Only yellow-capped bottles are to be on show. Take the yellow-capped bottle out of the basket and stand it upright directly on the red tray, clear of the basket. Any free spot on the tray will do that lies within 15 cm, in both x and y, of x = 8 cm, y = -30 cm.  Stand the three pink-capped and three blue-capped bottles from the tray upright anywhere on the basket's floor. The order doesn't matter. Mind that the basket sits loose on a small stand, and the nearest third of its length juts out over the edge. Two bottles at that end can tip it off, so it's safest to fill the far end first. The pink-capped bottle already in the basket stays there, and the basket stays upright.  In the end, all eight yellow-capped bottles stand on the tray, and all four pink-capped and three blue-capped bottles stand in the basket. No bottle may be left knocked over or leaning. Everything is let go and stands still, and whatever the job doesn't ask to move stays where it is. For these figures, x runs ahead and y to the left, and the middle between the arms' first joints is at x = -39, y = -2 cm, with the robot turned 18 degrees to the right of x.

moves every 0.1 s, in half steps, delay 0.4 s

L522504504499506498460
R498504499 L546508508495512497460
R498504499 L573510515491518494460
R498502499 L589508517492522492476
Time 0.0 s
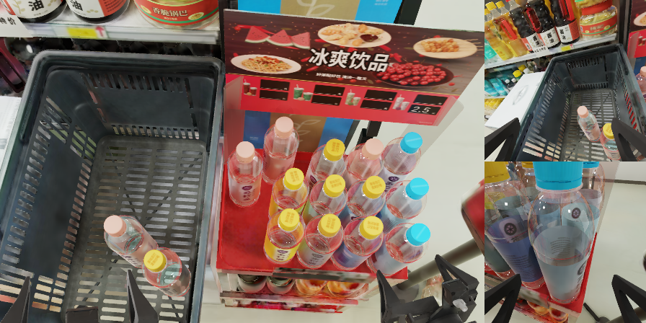C566 R565689289476534591597501526099e607700179 L454627273477530593594532513099e404641197

L587510516494522492492e530496568
L583512515491522494500e528486565
L582510517490522497500
L584508520493520496500
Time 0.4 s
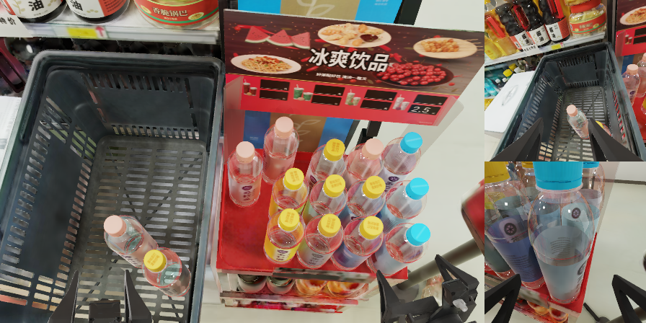C566 R565689289476534591597501526099e607700179 L464629275486535593596528504041e407641204

L583514522489520495500
L581512523489520495500e537478563
L579508523491518496500e536468561
L576508524491518502500
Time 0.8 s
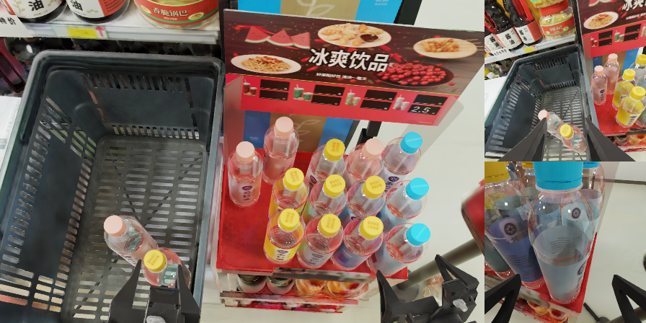C566 R565689289476534591597501526099e607700179 L479630277500540592597524489040e413640215

L580512525490518497500
L580514525490518497500
L578512526490518499500e540464552
L577510528490518499500e538454551
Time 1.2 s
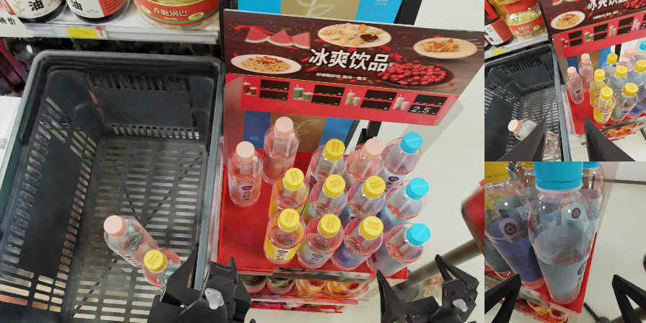C566 R565689289476534591597501526099e607700179 L493632281513547587595520475040e420638226

L573502529493516502500
L577510528490516499500
L579514531488518499500e549484542
L574512534488516499500e544478536
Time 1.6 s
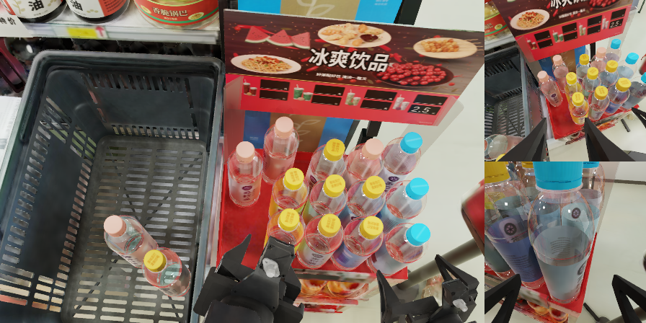C566 R565689289476534591597501526099e607700179 L508635286524553581591516463040e428636235

L566504540493514504500
L573508538491516502500
L570508539490514499500
L568506540490514499500
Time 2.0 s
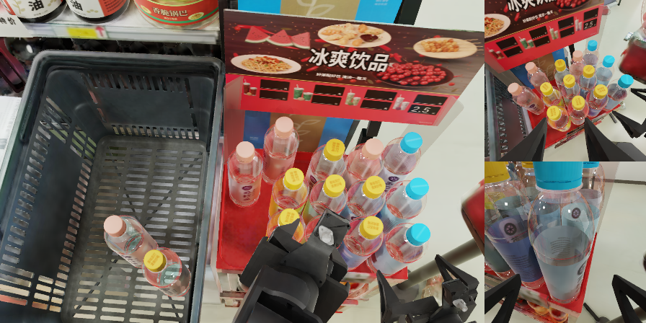C566 R565689289476534591597501526099e607700179 L522637291534559573586511451040e436632242

L569504545491514502500e554478531
L569506543489514501500e556476531
L567512544491514504500
L568522540489514503500
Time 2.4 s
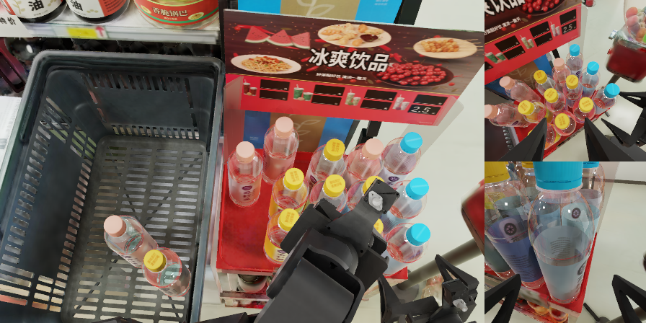C566 R565689289476534591597501526099e607700179 L535639297542564564579508439040e444630248

L564532539488514505500
L556534537490514506500
L535528526493508504500
L526530519493506504500
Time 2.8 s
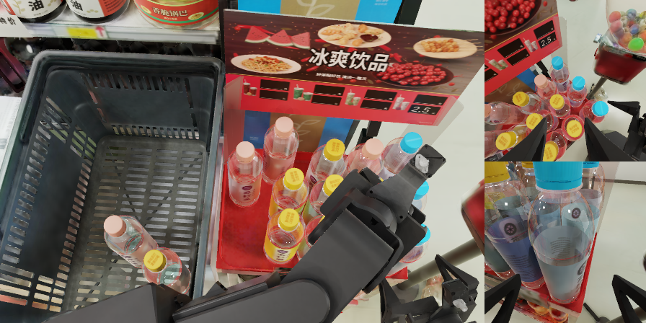C566 R565689289476534591597501526099e607700179 L548641304549569554571504430040e454627253

L528532513493510504500
L530534512493510504500
L526528511495508503500
L517520506
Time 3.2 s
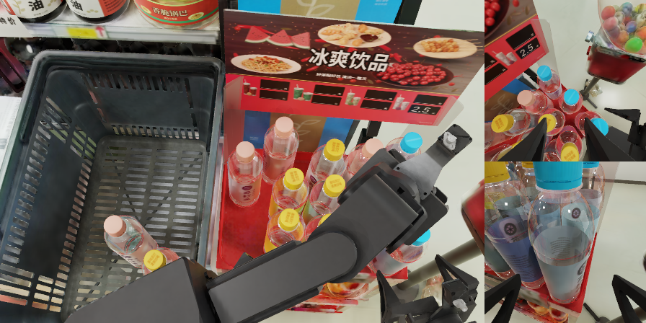C566 R565689289476534591597501526099e607700179 L555646309551573546565502424040e461627255

L514520502498502501500
L517520498498506501500
L519522499495506503500e515492504
L517522498495504503500
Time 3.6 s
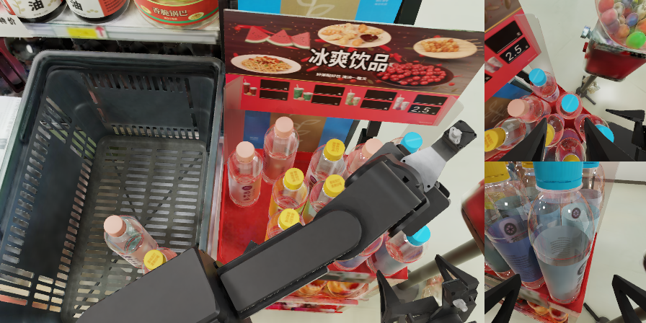C566 R565689289476534591597501526099e607700179 L558650311552575542562501421040e464627256

L514520502499504504500
L514512502
L515510500499504502500
L513510497
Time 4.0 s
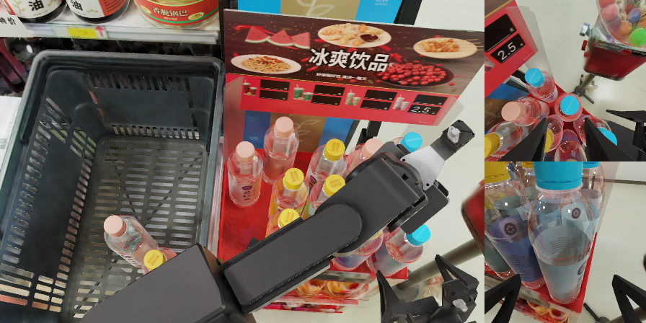C566 R565689289476534591597501526099e607700179 L559654311552576539560499420040e465627256

L513508497
L512506495
L512504495
L512504495
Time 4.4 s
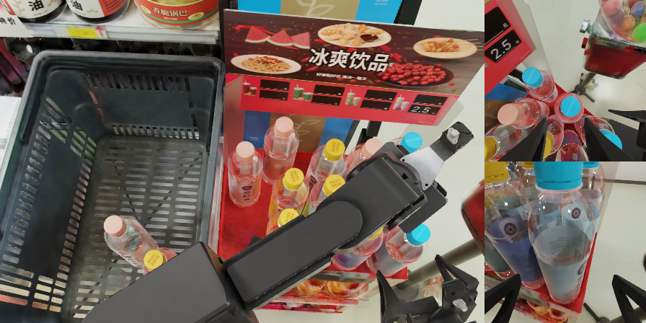C566 R565689289476534591597501526099e607700179 L560655312552576538559500419040e466626257

L509504496
L504502499
L502502501
hold
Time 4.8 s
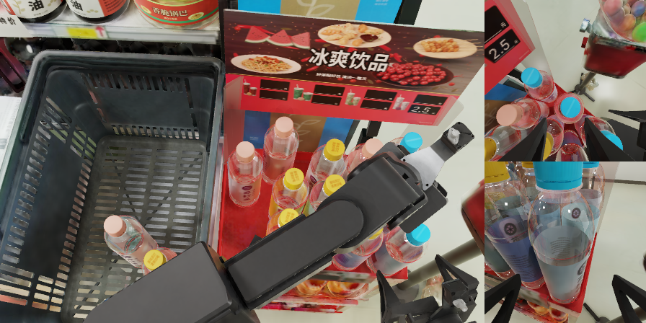C566 R565689289476534591597501526099e607700179 L561655312552577538559500419040e467626257

hold
hold
hold
hold
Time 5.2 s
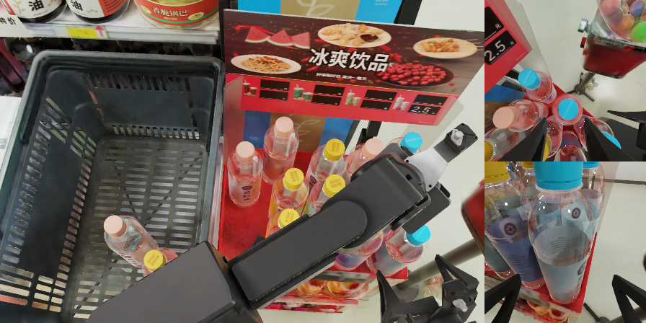C566 R565689289476534591597501526099e607700179 L561656312552577537558500419040e467626257

L504518501500512500500
L508534502500524500500
L503548511498516501500
L504554516496506501500
L510550509
L511542507
L505522505
L499512504
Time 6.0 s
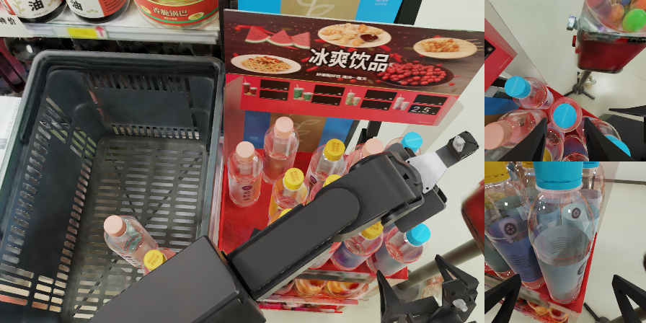C566 R565689289476534591597501526099e607700179 L564662313557576531546501411040e469627257

L498506501
L498504499
L498504499
L498504499
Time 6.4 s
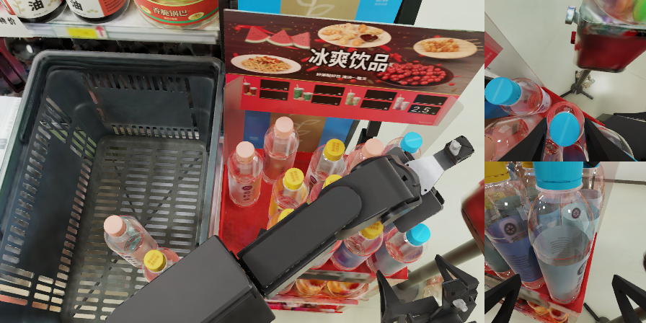C566 R565689289476534591597501526099e607700179 L565666313557576529546500411040e472629257

L498504499500500500460
L498504499500500500460
L498502499500500500473
L498502499500500500473
L498502499500500500473
L502484501
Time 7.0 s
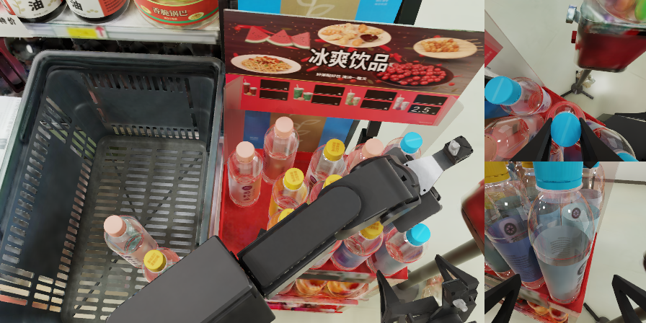C566 R565689289476534591597501526099e607700179 L565667313557577530546500411028e472629257

L503466503
L507454506
L513446507
L514448508
L513452507505500495490
L509462506503500495490
L509464504503502495490e501474504
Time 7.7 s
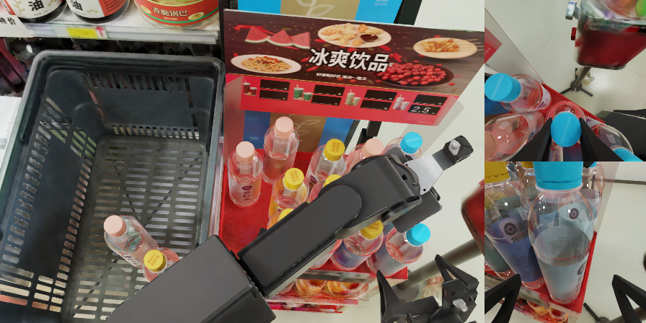C566 R565689289476534591597501526099e607700179 L565666313555579528546499411028e472629257

L509464506e501474504
L504466507
L505474505
L506488502
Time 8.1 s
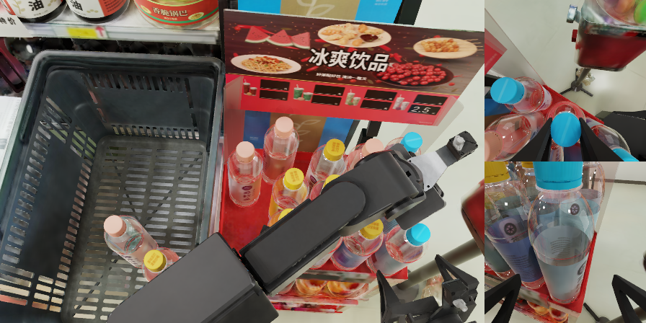C566 R565689289476534591597501526099e607700179 L566665313556578528547498412028e473627258

L504492499
L504494499
L504494499
L502498499
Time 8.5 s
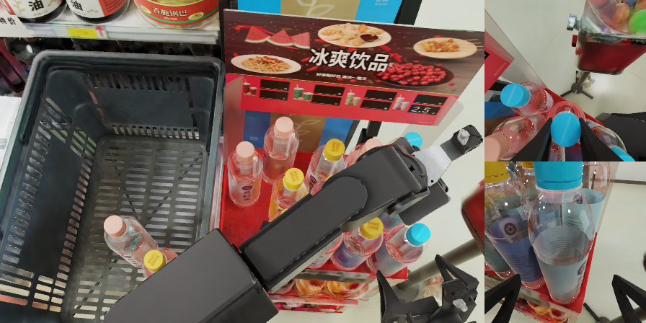C566 R565689289476534591597501526099e607700179 L566661314556577529547500411028e473625258

hold
hold
hold
L500476500
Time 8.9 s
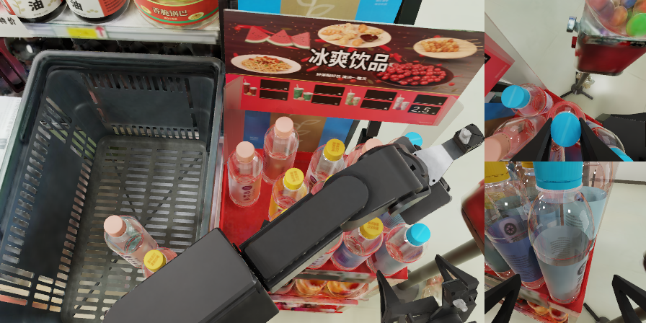C566 R565689289476534591597501526099e607700179 L566660314557577529546500411028e473624258

L500452500
L501412502
L504386499
L503378495505502495490
L500382492506502493490
L492388490506502493490
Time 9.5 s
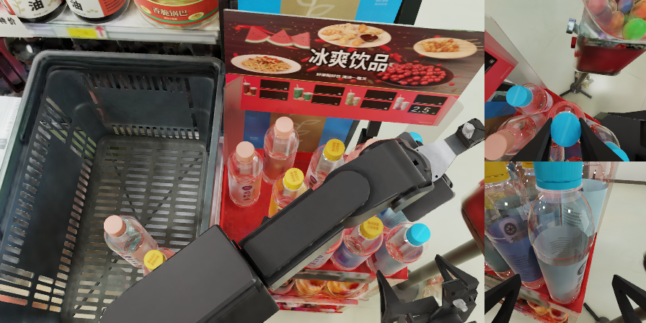C566 R565689289476534591597501526099e607700179 L565653315556578528547498412028e472620258

L484388492506500493490
L479386494506500491490
L471386499509498490490
L454400502506494491490
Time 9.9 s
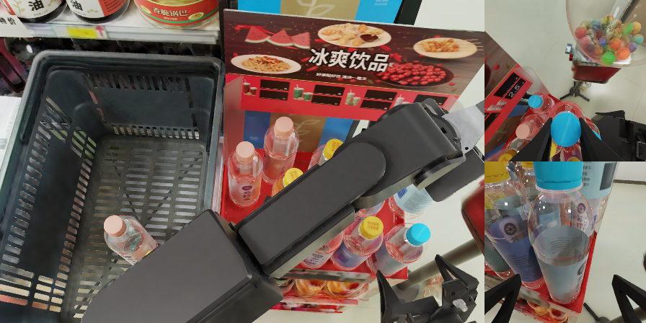C566 R565689289476534591597501526099e607700179 L566630313559575529546499411028e471609258

L442414499504492493490e451450481
L426444499503488497490e435464479
L413470500504484501490
L407498499501482502490
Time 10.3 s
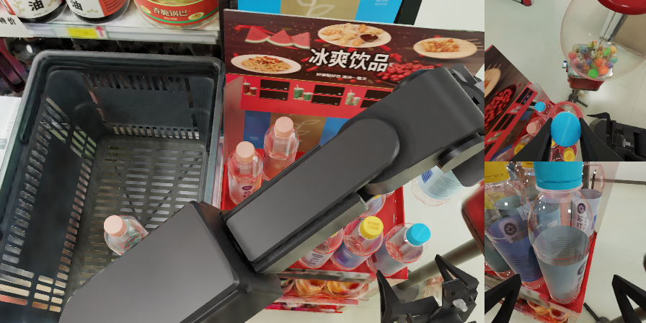C566 R565689289476534591597501526099e607700179 L564609310563571531545499411028e468600257

L410506495499484502490
L413508492499486502490
L413508494498484499490
L410508495498484499490
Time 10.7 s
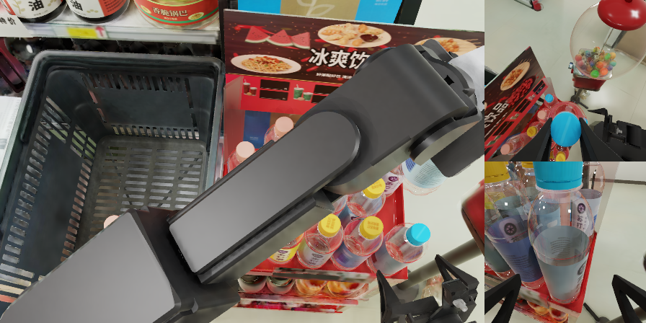C566 R565689289476534591597501526099e607700179 L551600310561569538553499415028e458594253

L410508495500484500490e431496463
L411510502500482500490e435492462
L407510509498482506490
L410502514499482504490
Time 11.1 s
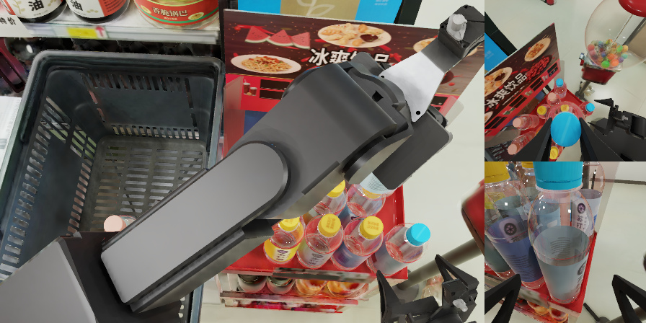C566 R565689289476534591597501526099e607700179 L536601308556571543561499421028e446595249

L412502520499480502490
L411502524499480502490
L412504529499480502490
L411504539499478502490e468484471
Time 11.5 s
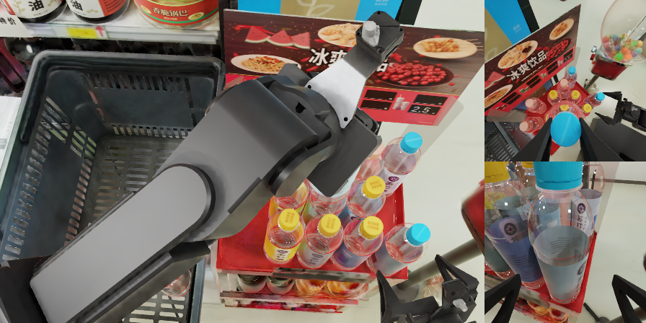C566 R565689289476534591597501526099e607700179 L521602308552571547569498428028e437595243

L407504548499476502490e474480475
L402502549498474501490
L407500554498476501490
L413504558498478501490
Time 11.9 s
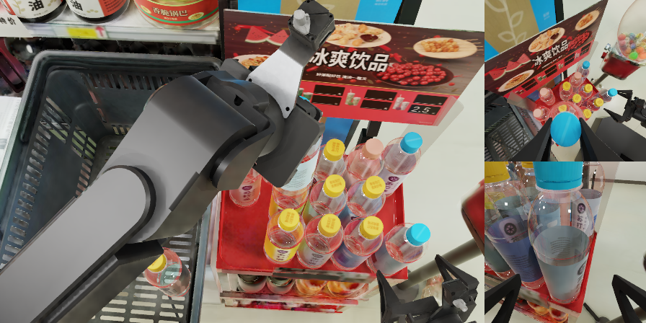C566 R565689289476534591597501526099e607700179 L510603312547572552576498435028e431594239

L410502559498476501490
L414500560498476501490
L416500561499476502490
L422500562499476502490
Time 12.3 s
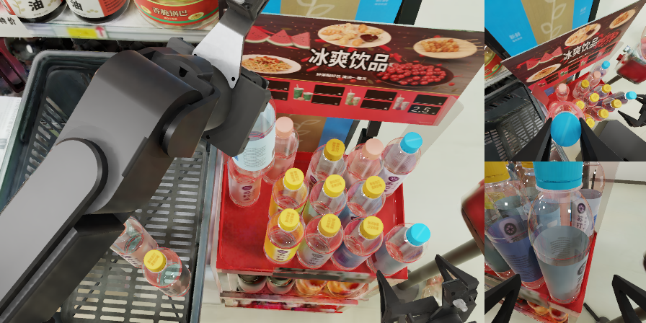C566 R565689289476534591597501526099e607700179 L497604320540573555582497443028e429592237

L431502560498480501490
L435502560498480501490
L429500560499478502490
L425508557499480502490
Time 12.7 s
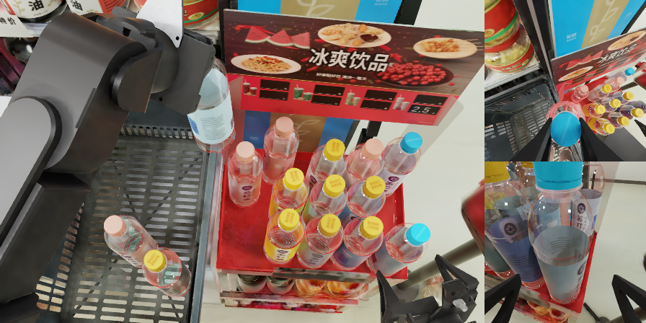C566 R565689289476534591597501526099e607700179 L483604331532574559589497455028e430591237

L428518556498480501490
L441542543498482501490
L457560530498486501490
L474584512496492501490
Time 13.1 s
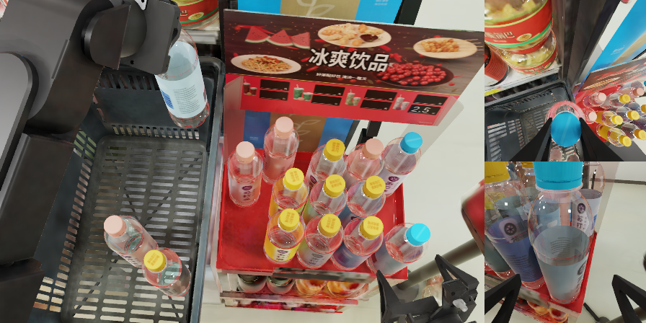C566 R565689289476534591597501526099e607700179 L474605341527574561593497463028e435590240

L480600505495494503490
L488598499
L487586495
L479580494
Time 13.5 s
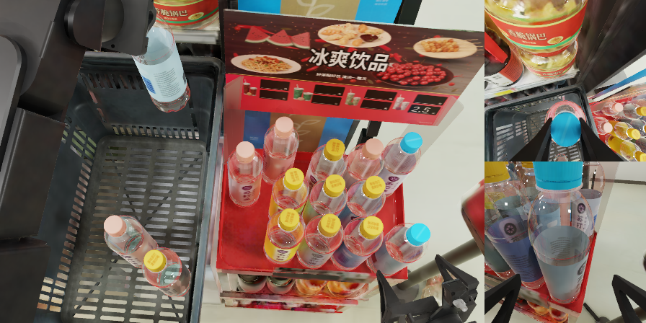C566 R565689289476534591597501526099e607700179 L467612348523574563596496471028e437593243

L477582494
L479588494
L483590495
L483586495
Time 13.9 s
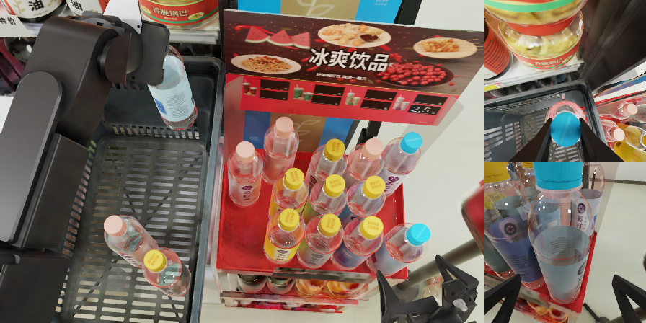C566 R565689289476534591597501526099e607700179 L469628349523574563595496470028e436601244

L481586493
L481586495
L481586493
L479558493
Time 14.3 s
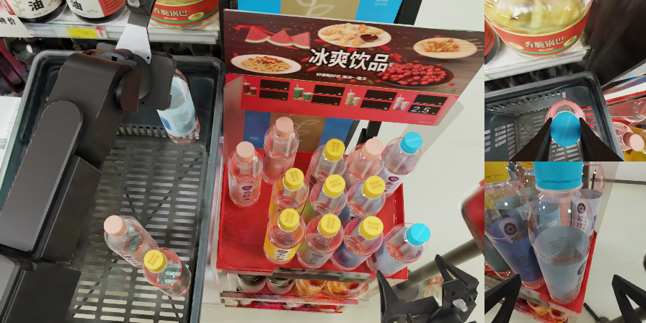C566 R565689289476534591597501526099e607700179 L469643349523575563595496471028e435609244

L479550494
L477542500
L480550499
L478544496495498503490
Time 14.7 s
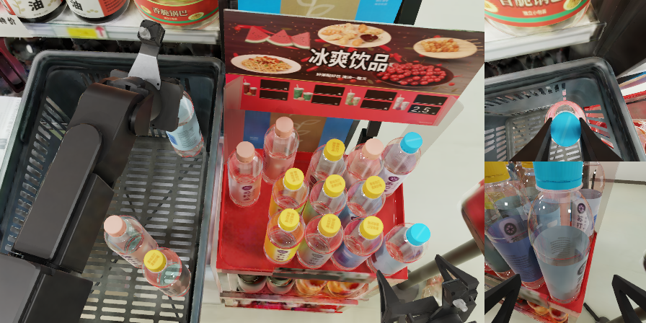C566 R565689289476534591597501526099e607700179 L470657348523575562595495471028e435615244

L485538496
L488530499e501522498
L492530498e501524498
L497534497
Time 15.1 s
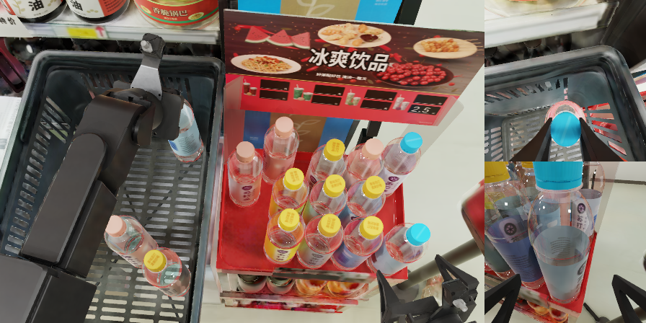C566 R565689289476534591597501526099e607700179 L468663348523575562595496470028e435618244

L497528497
L494518500
L492518500
L492522500
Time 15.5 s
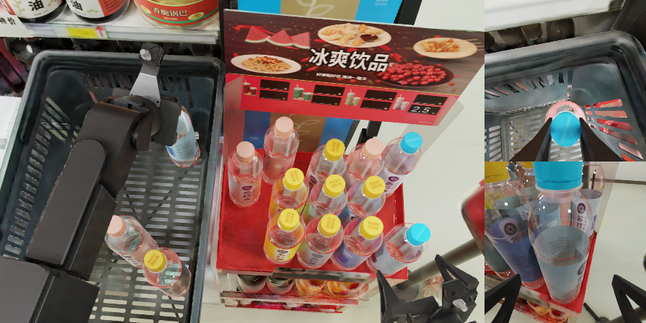C566 R565689289476534591597501526099e607700179 L468667348522575562596496471028e435621244

L492524498
L495520497
L494514498
L495514497
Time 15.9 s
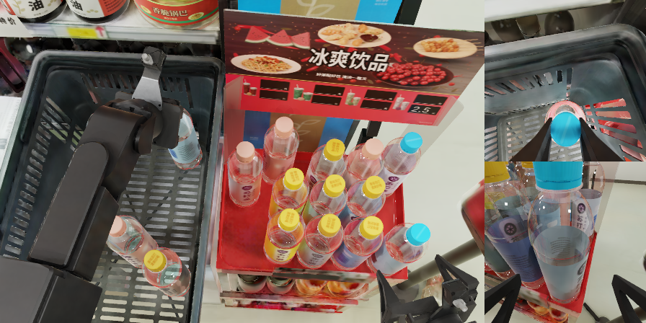C566 R565689289476534591597501526099e607700179 L468669349522575562596496471028e436622244

L495514497
L493514496
L495514497
L495514497
L495512497
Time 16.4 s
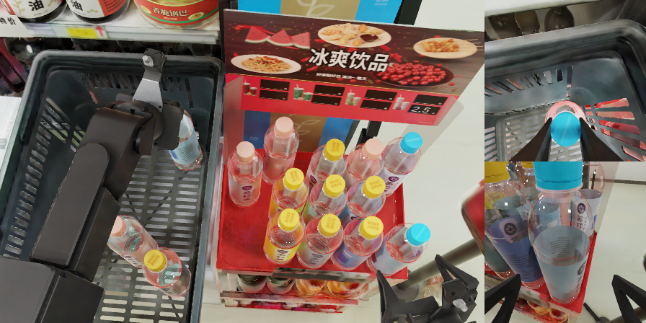C566 R565689289476534591597501526099e607700179 L468669349522575562596496471028e436623244

L494508498
L494508498
L494508498
L494508498
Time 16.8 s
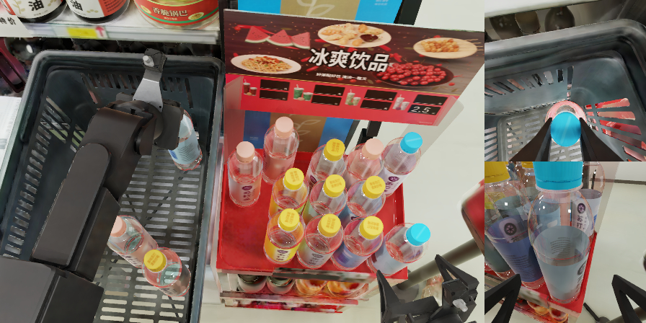C566 R565689289476534591597501526099e607700179 L468669349522575563596497471028e436623244

L494508498
L496506499
L496506499
L496506499
L496506499
L499504498
L499506498
L499504498
L499504498499500502514
L501504498499500502513
L502504499500500500511
L504496499
L504490501
L504492501
L504492501
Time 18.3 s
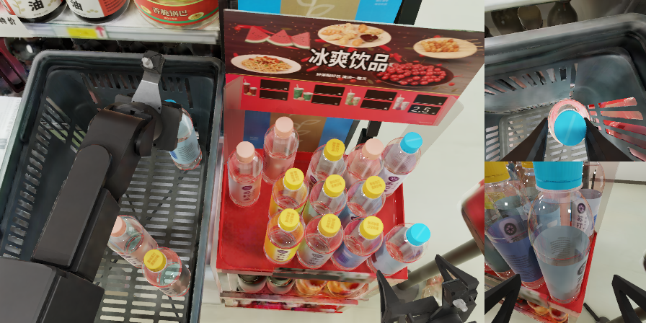C566 R565689289476534591597501526099e607700179 L467671349521575562596497472039e436623244

L500474494
L496454484
L493428480
L492402483504502501500
L517382484506506500500
L537380479506510500500
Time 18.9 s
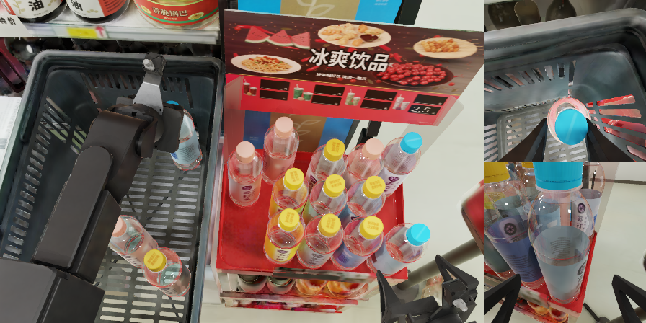C566 R565689289476534591597501526099e607700179 L467670346521577561596497472039e435622243

L556406475506510500500
L562430477506508500500
L573458475504508499500
L578468477504508499500
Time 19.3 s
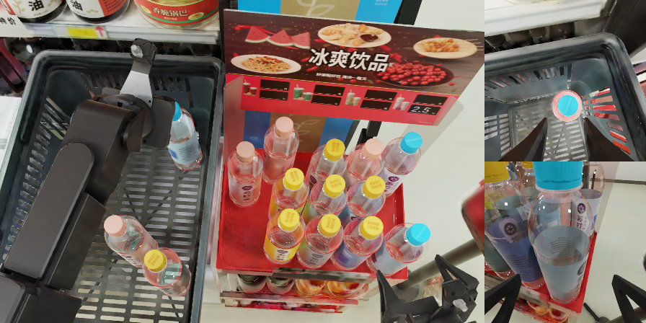C566 R565689289476534591597501526099e607700179 L468653342521577560595497470039e430617241

L588474480504510501500
L600478481504510501500
L602482481504510501500e537510526
L596486482503510503500e537512524
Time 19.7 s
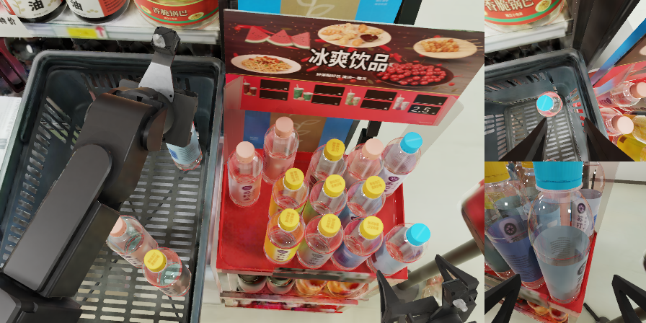C566 R565689289476534591597501526099e607700179 L477646338522576561595497469039e430614241

L596488482502510499500
L592498479502510501500
L592498479502508501500
L590498478502508501500
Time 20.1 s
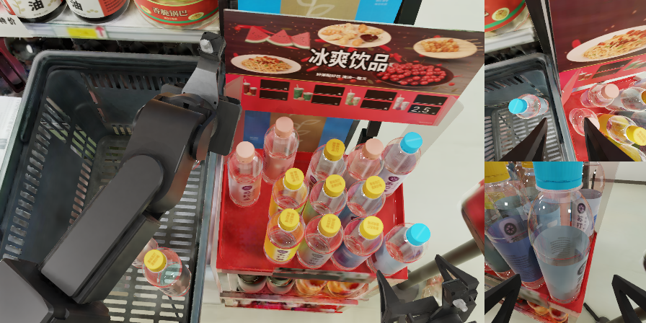C566 R565689289476534591597501526099e607700179 L493643335523576561594498467039e435614244

L593500477501510502500
L590500478501508502500
L590500478501508502500
L590496478502508501500
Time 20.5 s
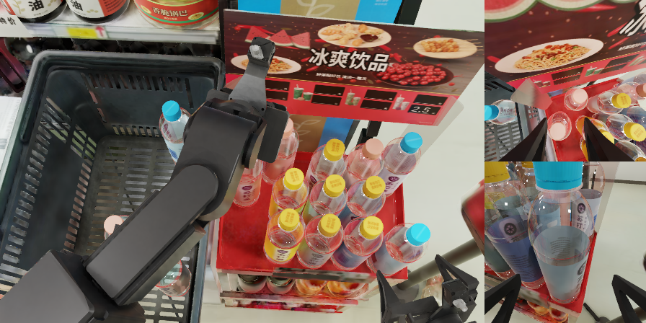C566 R565689289476534591597501526099e607700179 L508643332525576560593498464039e442615248

L589498478502508501500
L586500479501508502500
L587508481501508502500
L582512486504508501500
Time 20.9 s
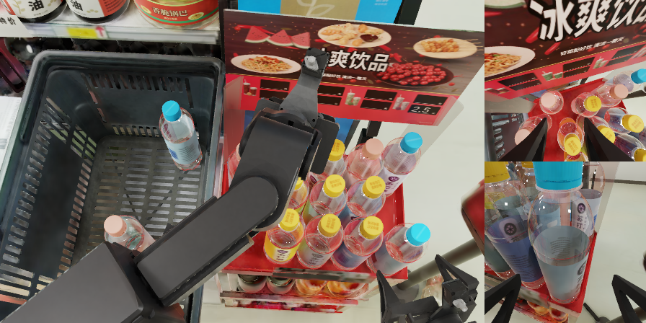C566 R565689289476534591597501526099e607700179 L523644328526577559592498462039e451615252

L553512493
L533526500
L525528507499500502500
L532530502
